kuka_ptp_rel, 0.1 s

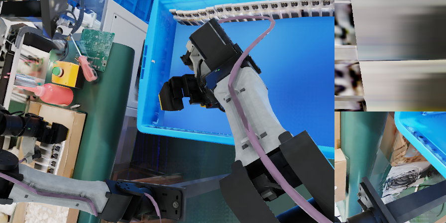R joints 34 104 61 -21 -54 31, 239 92 276, -24 81 -53, 15 -51 -84, 94. L joints 63 119 85 -56 0 -104, 173 573 203, 0 -1 -100, 22 98 -1, 80. Camera 147 -192 882, 11 48 -87, 6 -88 -47

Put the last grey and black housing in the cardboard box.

R: GRIP(94.2)
L: PTP_REL {A1 -0.03, A2 -0.05, A3 0.00, A4 0.09, A5 0.28, A6 0.17}
L: GRIP(66.0)
